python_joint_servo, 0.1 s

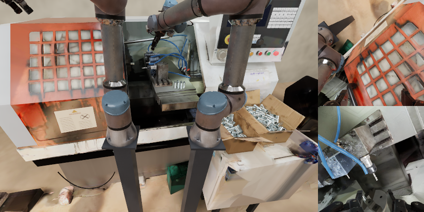R joints -55 -95 -101 -42 94 -38, 591 67 490, 40 36 -84, -90 32 -29, 44. L joints 17 -84 -62 -146 72 143, 123 541 713, 41 -26 -87, 53 85 0, 88. Camera -564 13 732, 84 1 -55, 1 -100 0
right.servo_j([-0.954, -1.662, -1.755, -0.738, 1.633, -0.664])
right.gripper.move(0.044)
left.servo_j([0.303, -1.470, -1.085, -2.544, 1.252, 2.503])
left.gripper.move(0.088)

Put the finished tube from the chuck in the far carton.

right.servo_j([-0.940, -1.942, -1.472, -0.767, 1.715, -0.947])
left.servo_j([0.302, -1.480, -1.076, -2.545, 1.257, 2.506])
